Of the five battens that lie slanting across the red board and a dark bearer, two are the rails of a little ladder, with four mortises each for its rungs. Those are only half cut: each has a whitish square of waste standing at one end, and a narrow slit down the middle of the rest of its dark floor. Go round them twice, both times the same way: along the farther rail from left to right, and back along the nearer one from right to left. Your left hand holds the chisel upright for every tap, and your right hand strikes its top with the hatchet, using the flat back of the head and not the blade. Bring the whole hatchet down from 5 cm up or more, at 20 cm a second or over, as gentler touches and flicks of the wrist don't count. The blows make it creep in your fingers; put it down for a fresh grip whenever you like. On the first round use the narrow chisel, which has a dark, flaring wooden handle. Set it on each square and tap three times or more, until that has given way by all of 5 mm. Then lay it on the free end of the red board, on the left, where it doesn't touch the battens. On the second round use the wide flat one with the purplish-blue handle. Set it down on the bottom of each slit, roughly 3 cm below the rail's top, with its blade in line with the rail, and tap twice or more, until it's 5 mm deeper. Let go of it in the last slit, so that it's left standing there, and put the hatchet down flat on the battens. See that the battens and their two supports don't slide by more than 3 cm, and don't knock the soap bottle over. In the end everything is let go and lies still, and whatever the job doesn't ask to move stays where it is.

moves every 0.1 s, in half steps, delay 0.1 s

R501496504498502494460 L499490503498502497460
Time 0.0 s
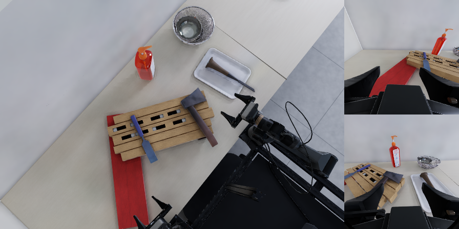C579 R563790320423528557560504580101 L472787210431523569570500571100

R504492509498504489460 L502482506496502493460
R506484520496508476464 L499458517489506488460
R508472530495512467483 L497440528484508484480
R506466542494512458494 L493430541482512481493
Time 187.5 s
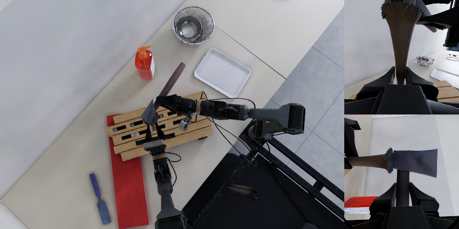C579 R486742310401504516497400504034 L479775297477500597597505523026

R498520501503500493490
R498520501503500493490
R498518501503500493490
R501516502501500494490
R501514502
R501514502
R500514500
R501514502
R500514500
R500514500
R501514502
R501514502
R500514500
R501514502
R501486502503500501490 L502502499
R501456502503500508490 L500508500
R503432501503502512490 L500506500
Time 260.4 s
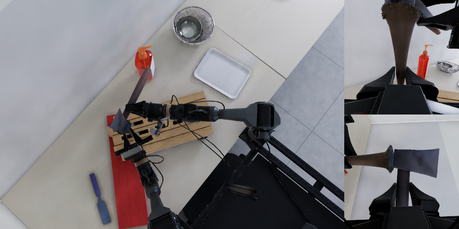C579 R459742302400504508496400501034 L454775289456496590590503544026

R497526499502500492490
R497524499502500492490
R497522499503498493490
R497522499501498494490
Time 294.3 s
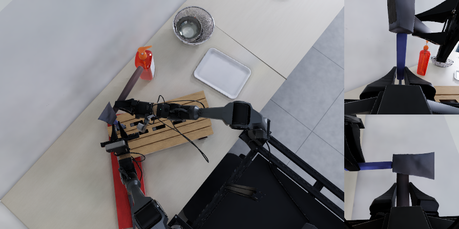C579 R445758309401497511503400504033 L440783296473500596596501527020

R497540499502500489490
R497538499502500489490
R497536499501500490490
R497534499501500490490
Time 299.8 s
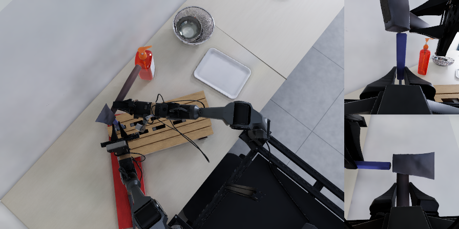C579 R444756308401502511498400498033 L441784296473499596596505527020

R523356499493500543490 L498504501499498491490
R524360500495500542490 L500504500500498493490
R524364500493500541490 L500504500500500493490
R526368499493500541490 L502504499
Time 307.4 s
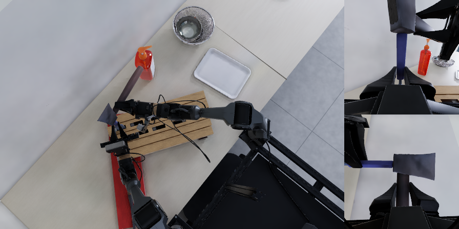C579 R445758308401502511498400499033 L440784296472500596596502528020

R524354508493500541490 L497486499
R524354508493500541490 L497486499
R524354508493500541490 L497486499
R533338509496502544490 L499482498506500501490
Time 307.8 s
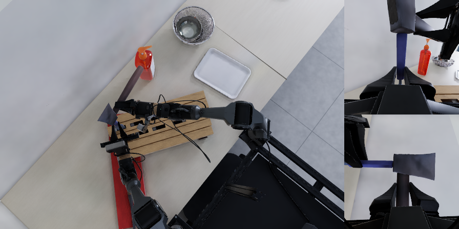C579 R446758308401503511497400499033 L440784296472500596596502528020

R532344508496502544490 L499482498506500501490
R528356503496500541490 L500484500
R547356502498500540490 L501472497508500502490
R568356505496502537490 L502460496511500505490
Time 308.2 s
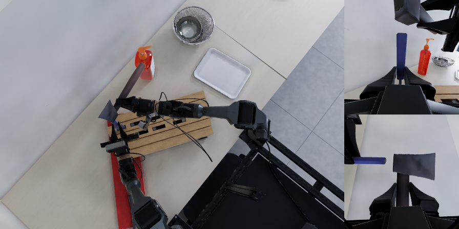C579 R448752310401500512500400499033 L440784296472500596596503528020

R563368504496502534490 L502462496511500505490
R558372504496502534490 L502456496512500504490
R568384505497502531490 L501444494513500506490
R587396507497504524490 L504434492514500507490
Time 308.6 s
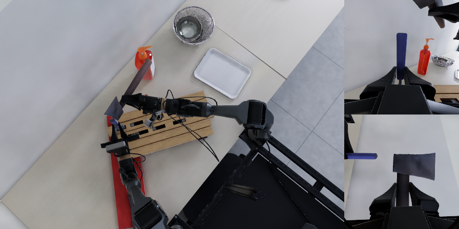C579 R456744312401498514502400499033 L441783295472500596596503528020

R589402508496504522490 L504428492517500508490
R592406508496504522490 L506422494518500509490
R595410506496504522490 L506420491518500509490
R590416505496504522490 L506420491518500509490
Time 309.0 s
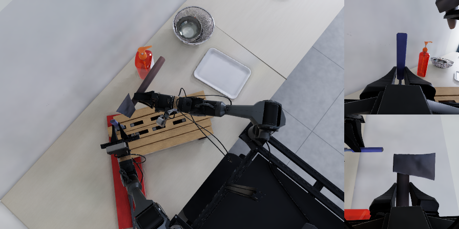C579 R468742313401502517498400500033 L442779294472497596596504528020

R590424502495504521490 L505420489518500509490
R590430502496504519490 L505422489518500509490
R585436501496504519490 L506426491518500509490
R585442501496504519490 L504434492517500508490
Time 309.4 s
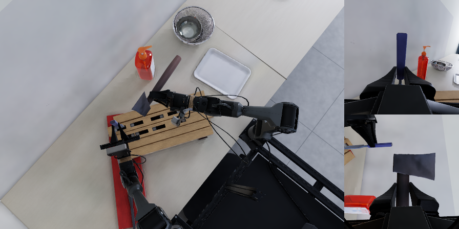C579 R482741315402506520493400500033 L443773293472493596596505528020

R584448499496504519490 L504442495514500507490
R578450498496504519490 L501446494514500507490
R575458498495504518490 L501450497513500506490
R575466498496504515490 L501454497513500506490
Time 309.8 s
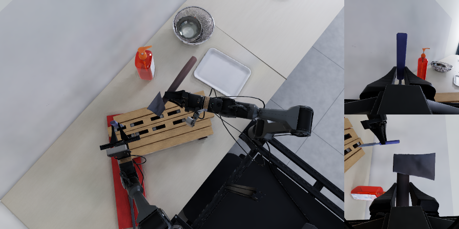C579 R496744315403511522489401502033 L443770292472491596596506528020

R558462497497504517490 L501456497513500506490
R542464498497502517490 L501456497513500506490
R528464498497502517490 L499456496513500506490
R516454499496502519490 L501460497512500504490
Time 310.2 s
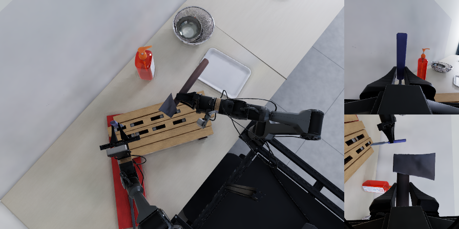C579 R506748315404517524483401503033 L443769292472490596596506528020

R505446497497500521490 L499468498509500503490
R496438498498500526490 L505480504506498501490
R494434499498500526490 L510488508
R494432499499500527490 L532494515
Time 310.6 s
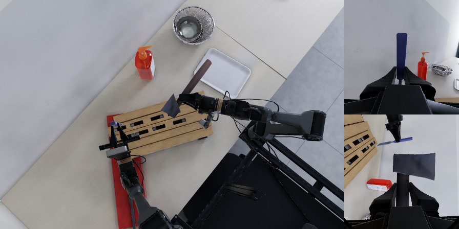C579 R508750315405520524480402504033 L443765292472486595596506529020

R494434499499500527490 L553500522499500498490
R494436499498500526490 L570508525498502497490
R494440499500500524490 L571518523494500494490
R496454498501500519490 L556522515491500494490
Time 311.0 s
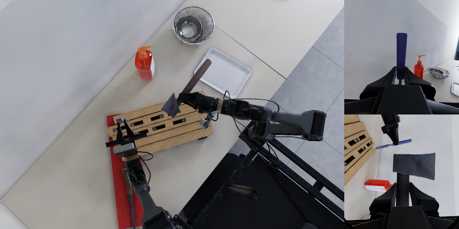C579 R508747315404515525485401504033 L452763295473483595596505529020

R499474498501500512490 L544528512489498495490
R499492498 L536532510489500495490
R499504498 L530532509489500495490
R499506498 L522528507491500497490
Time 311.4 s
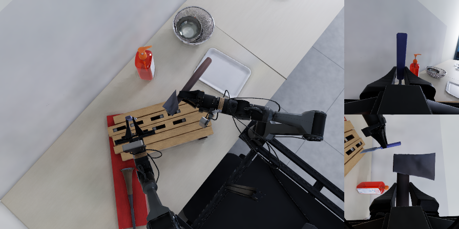C579 R507741315404508525493400505033 L459764298472485595596503529020

R499506498 L513532506491500497490
R499506498 L508534504491500497490
R499506498 L506538506489500498490
R499506498 L507542507489502498490
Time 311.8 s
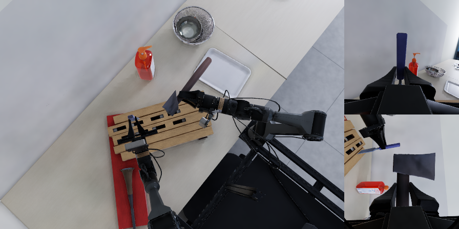C579 R507741315404508525493400504033 L461765298471487595596502529020

R500506500 L506542508489502498490
R500506500 L504544507488502496490
R500506500 L504542507489502498490
R500504500 L504540507489502498490
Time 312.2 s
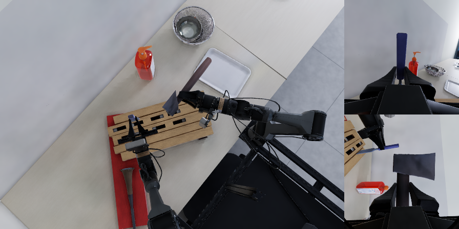C579 R507741315404508525493400504033 L461767299471488595596502529020

R500504500 L504536507489502498490
R500504500 L505532504492502498490
R500504500 L505530504492502498490
L505530504492502498490
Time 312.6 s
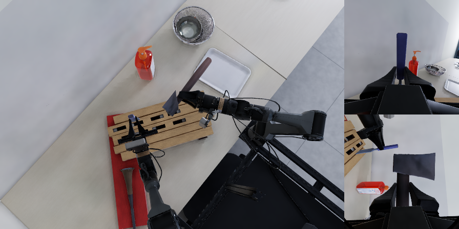C579 R507741315404508525493400504033 L461768299471489595596502529020

L505530504492502498490
L505526504492502498490
L506518501494502499490
L506510501
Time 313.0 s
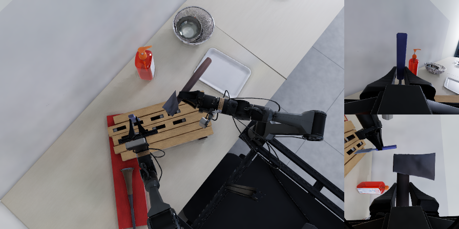C579 R507742315404508525492400504033 L461771299471492595596502529020

L503504501
hold
hold
hold
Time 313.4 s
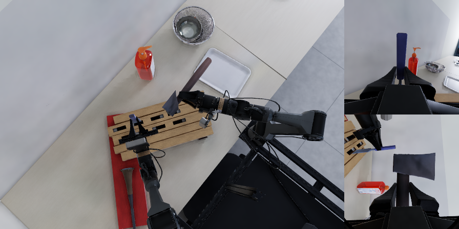C579 R507742315404508525492400505033 L461772299472493596596502529020

hold
R489496502
R479492502502498503490
R456484503504498507490 L500504500
R437472503505496511490 L500506500499500498490
R422460502507496517490 L499514503498500497490
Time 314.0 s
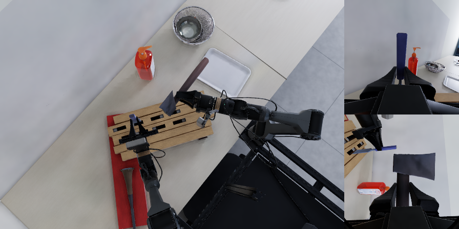C579 R504743315404510524491400504033 L461772299472493596596502528020

R416452501507496522490 L498522504497500495490
R414454497508494523490 L496530508495500496490
R414458497507494522490 L496534508494500494490
R417466498507494522490 L497530509495500496490
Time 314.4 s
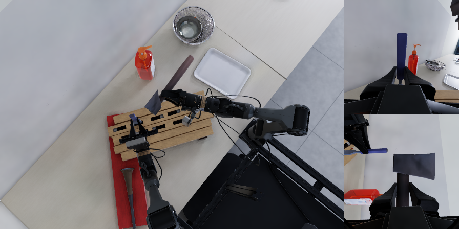C579 R489740316403502522498400501033 L461776300472496596596502528020

R425472495506494520490 L496522508
R443474495505494518490 L496514508499500498490
R456474491504496517490 L497508507
R463472491504496517490 L497506507501500497490
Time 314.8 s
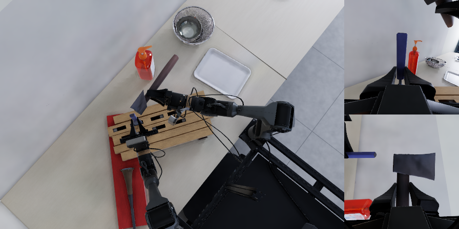C579 R477741316402497520503400499033 L461781300472499596596501528020

R468470492504496517490 L497504507
R476468492506496516490 L496502505
R482468495504498514490 L496500505502498499490
R489468495503498512490 L498498504
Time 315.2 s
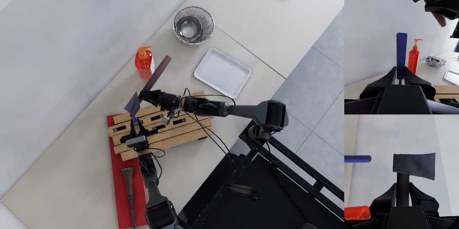C579 R471742315402493518506400498033 L461783301472500596596501528020

R491468494503498512490 L496500505
R491468494503498512490 L497502507499500498490
R488470493503498512490 L497504507
R491470494503498512490 L497504507
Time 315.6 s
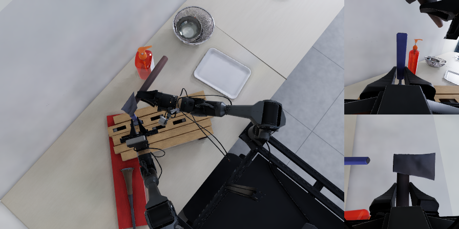C579 R468742315402492518508400498033 L461783301472500596596501528020

R497468495503498512490 L498504504
R502468496503498512490 L498504504
R505464497502498511490 L499504506
R505464497502498511490 L498504504
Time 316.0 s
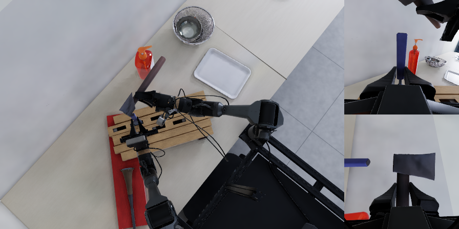C579 R466743315402491517509400497033 L461783301472500596596501528020

R505464497502498511490 L498504504
R505470497501498509490 L499504503
R506478498502500506490 L499504503
R506486498 L500504500
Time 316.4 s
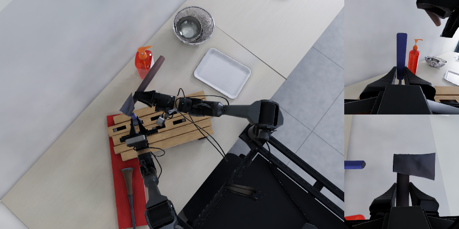C579 R466740314402488516512401497033 L460783301472500596596501528020

R504492499 L500504500
R503496501 L500504500
hold
hold
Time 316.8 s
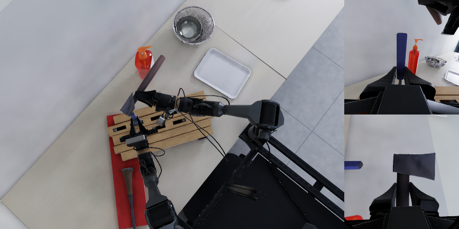C579 R466739314402486516513401496033 L460783302472500596596501528020

hold
hold
hold
R492554503497500488490
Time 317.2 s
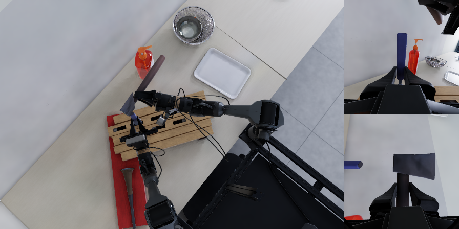C579 R466739314402486516513401495033 L460783302472500596596501528020

R483652504492500467490
R483698504491500458490
R483672504492500462490
R489620502494500473490
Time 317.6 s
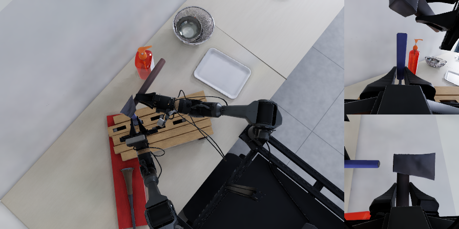C579 R466753314401496517504400498033 L460783302472500596596501528020

R496554501497500488490
R497544499501500487490 L502496499
R497544499501500487490 L502496499
R497546499501500487490 L502496499
R497544499502500489490 L502496499
R499540498502500489490 L502496499
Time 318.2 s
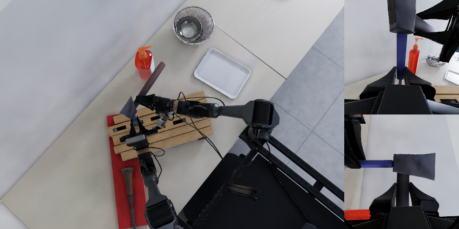C579 R466758315401500517500400500033 L460784302472501596596501528020

R497540499501500487490
R497538499499500488490
R497536499499500488490
R497534499501500490490
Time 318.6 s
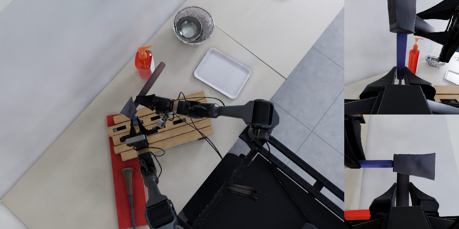C579 R466758315402499517501400500033 L460784302472501596596501528020

R497532499501500490490
R499530498501500490490
R500528500501500490490
R500528500502498492490
R500526500502498492490
R499524498502500492490
R499522498502500492490
R499520498502500492490
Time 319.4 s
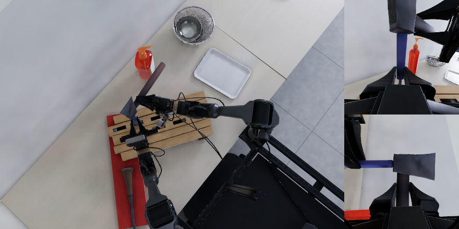C579 R466758314402499517501400500033 L460784302472501596596500528020

R500520500501500494490
R498520501501500494490
R500518500501500494490
R500518500501500494490
R500516500501500494490
R500516500
R500514500
R500512500
R500512500
R500512500
R500510500
R500510500
R500510500
R500508500
R500508500
R500508500
R500508500
R500508500
R500508500
R500508500
R500508500
R500480500502500503490 L500504500
R499452498501500509490 L500510500
R503426498503500515490 L500508500
R504404499503500519490 L500508500
R507390500502500525490 L499506503
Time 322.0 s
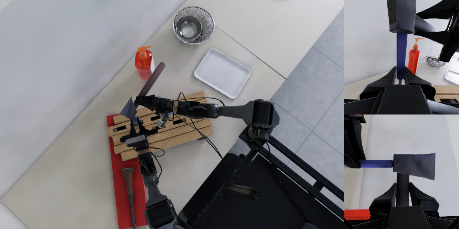C579 R466758314401500517499400498033 L460784301471501596596500529020

R507378500500500529490 L499508503
R509376499500498532490 L499506503
R511368498499498534490 L498506501
R513360498498498537490 L499506503
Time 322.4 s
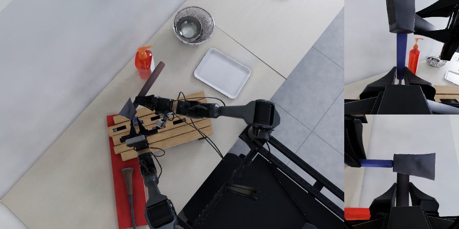C579 R465757314401503517496400497033 L460784301471501596596500529020

R515354497498500540490 L498506501
R515356497498500540490 L498506501
R516352499499500542490 L498504501
R516352499497500543490 L498504501
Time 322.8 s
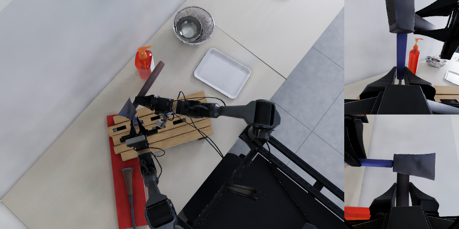C579 R465757314401505517495400496033 L460784301471500596596500529020

R516354499496500544490 L498504501
R516354499496498544490 L498504501
R517354501496500544490 L498504501
R516354499496498544490 L498504501
R516354499496498544490 L498504501
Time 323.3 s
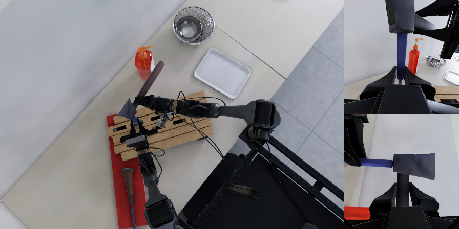C579 R465757314402505517494400495033 L460784301471500596596500529020

R518354498496498544490
R518354498496500544490
R518354498497500545490
R518356498497500545490
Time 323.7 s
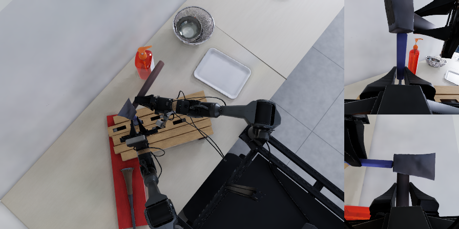C579 R465757314402507516492400495033 L460784302472500596596501528020

R519356497498500547490
R519354497496500548490
R521354498496500548490
R521356498496500548490
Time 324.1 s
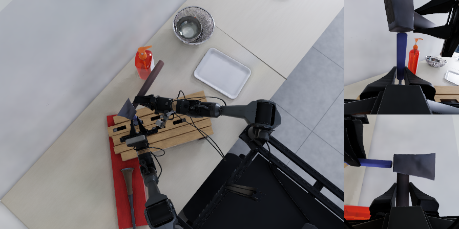C579 R465756314402506516493400495033 L460784302472500596596501528020

R521356498496500548490
R521358498495500547490
R521358498495500547490
R519358497495500547490
R518370498497500543490
R514400500498500537490
R509438499501498526490
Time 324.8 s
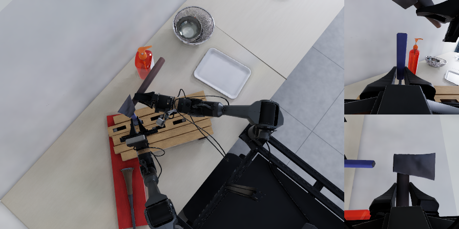C579 R466743314402495517504400496033 L460784302472500596596501528020

R503476498500498514490
hold
R497508499
R497512499
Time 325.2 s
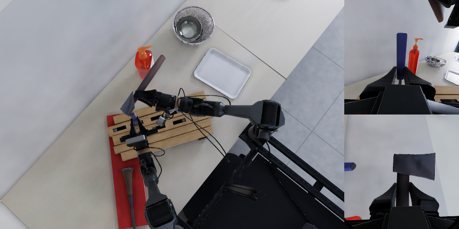C579 R467736314402485517514401498033 L460784302472500596596501528020

R497512499
R497510499
R498510501
R498506501
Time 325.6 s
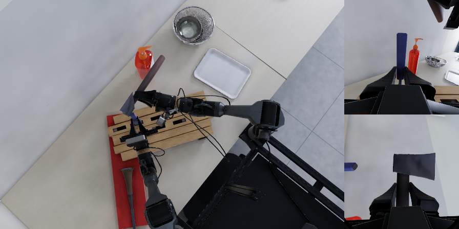C579 R466737313402486516514401497033 L460784302472500596596501528020

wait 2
R501496502
R501496502
R492550503499502488490
R483652507495502467490
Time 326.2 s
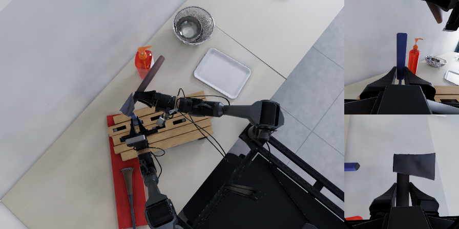C579 R466738313402486516513401497033 L460784302472500596596501528020

R483698507495502457490
R487668506494500463490
R495604503495500474490
R501540502499502488490
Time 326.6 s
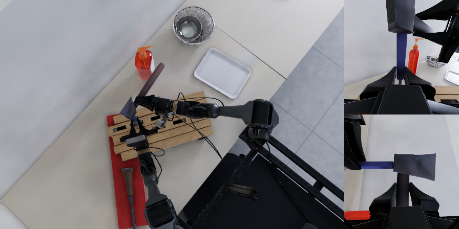C579 R465758314401500516500400501034 L460784302472500596596500528020

R500538500506500487490
R500538500506500487490
R500540500503500486490
R500538500503500486490
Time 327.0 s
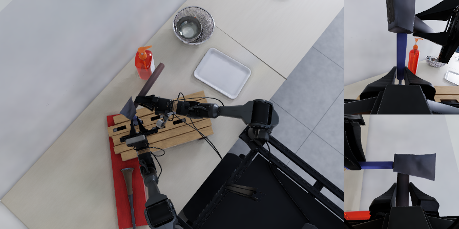C579 R465758314401499516501400501034 L460784302472500596596500528020

R500536500502500489490
R500534500502500489490
R500532500502500489490
R500532500502500489490
R500530500501500490490
R501528502501500490490
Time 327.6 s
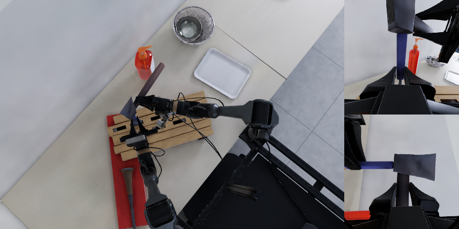C579 R465758314401499516501400500034 L460784302472500596596501528020

R501528502501500490490
R500526500501500490490
R498526501499500491490
R498524501500500493490
R498522501500500493490
R500522500500500493490
R500520500500500493490
R500520500500500493490
R500518500
R500516500
R500516500
R500514500
R500514500
R500514500
R500512500
R498512501
R498512501
R500510500
R500510500
R500510500
R500510500
R500508500
R500508500
R500508500
R500508500
R500506500
R498506501
R498504501
R500488500501500502490
R500472500502500506490
R501444502503502512490 L502498499
R503414501503502519490
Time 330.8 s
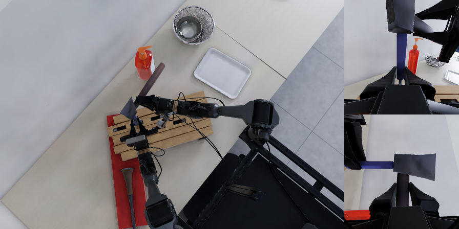C579 R465758314401500516500400500034 L460784302472500596596501528020

R504390499504500524490 L500498500
R513366501504502531490 L500492500503500501490
R524342503502502539490 L501486497506500501490
R523348502503502541490 L501486497
